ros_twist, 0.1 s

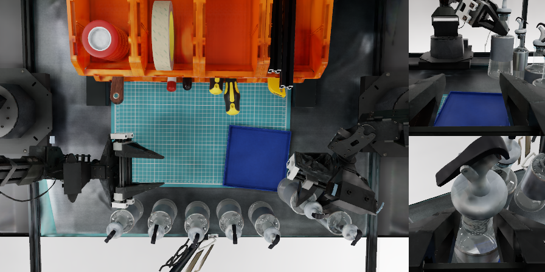R -182 -206 184, -78 32 -54, 36 93 3, 27. L -118 96 178, 1 -98 21, -100 -1 0, 47. Camera -1 4 866, -7 0 -100, 1 -100 0

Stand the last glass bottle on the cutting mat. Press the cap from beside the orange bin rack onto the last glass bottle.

right_twist: {linear: {x: -0.097, y: -0.058, z: -0.053}, angular: {x: -0.05, y: 0.00, z: 0.68}}
right_gripper: {position: 0.013}
left_twist: {linear: {x: 0.000, y: 0.000, z: 0.000}, angular: {x: 0.00, y: 0.00, z: 0.00}}
left_gripper: {position: 0.047}
